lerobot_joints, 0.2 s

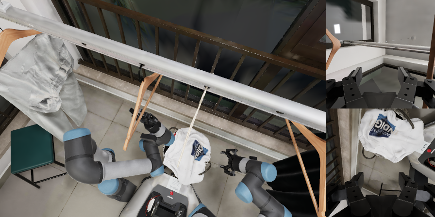R joints -201 -118 117 -87 -57 48, 361 -198 785, 16 53 -83, -91 -25 -33, 60. L joints -231 -93 130 -158 68 238, 338 285 1053, -1 59 80, 0 -80 59, 60. Camera 17 11 1942, 39 17 -91, 40 -92 0
{"right_j1.pos": -200.7, "right_j2.pos": -117.7, "right_j3.pos": 117.4, "right_j4.pos": -86.8, "right_j5.pos": -56.5, "right_j6.pos": 48.1, "right_grip.pos": 71, "left_j1.pos": -231.3, "left_j2.pos": -92.8, "left_j3.pos": 130.0, "left_j4.pos": -157.6, "left_j5.pos": 68.4, "left_j6.pos": 237.8, "left_grip.pos": 71}

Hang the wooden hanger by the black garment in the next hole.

{"right_j1.pos": -198.3, "right_j2.pos": -118.3, "right_j3.pos": 118.6, "right_j4.pos": -84.9, "right_j5.pos": -34.4, "right_j6.pos": 69.3, "right_grip.pos": 71, "left_j1.pos": -223.2, "left_j2.pos": -99.2, "left_j3.pos": 134.6, "left_j4.pos": -152.8, "left_j5.pos": 64.6, "left_j6.pos": 230.1, "left_grip.pos": 71}
